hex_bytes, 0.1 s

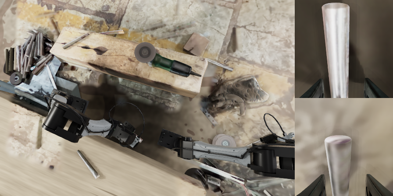R 518 999 -129, 2 100 2, 38 1 -92, 45. L -203 1001 -87, 22 96 -19, -62 -1 -78, 45. Camera 872, -10 99 12, 99 10 0

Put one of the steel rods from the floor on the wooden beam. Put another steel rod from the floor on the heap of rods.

8007FF81F8008008008CA7FE7FD8228008008008CC
